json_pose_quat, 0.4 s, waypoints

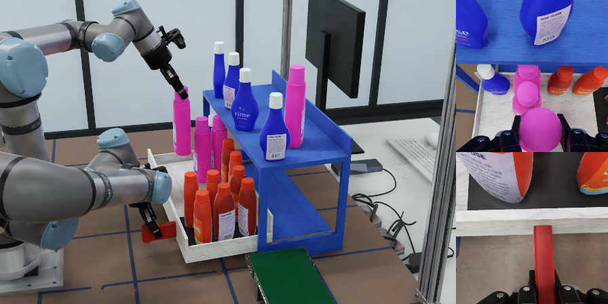R 387 357 66, 31 2 -95, 6 -100 0, 18. L 509 643 360, 49 5 -87, 10 -99 0, 41. Camera 269 -1102 1005, 19 88 -43, 98 -21 0
{"right": {"position": [0.387, 0.357, 0.066], "rotation": [0.003, -0.987, -0.030, -0.159], "gripper": 0.018}, "left": {"position": [0.509, 0.643, 0.360], "rotation": [0.014, -0.965, -0.050, -0.257], "gripper": 0.041}}

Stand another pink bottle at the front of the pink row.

{"right": {"position": [0.388, 0.358, 0.070], "rotation": [0.006, -0.986, -0.029, -0.162], "gripper": 0.000}, "left": {"position": [0.507, 0.660, 0.283], "rotation": [0.015, -0.965, -0.059, -0.257], "gripper": 0.001}}
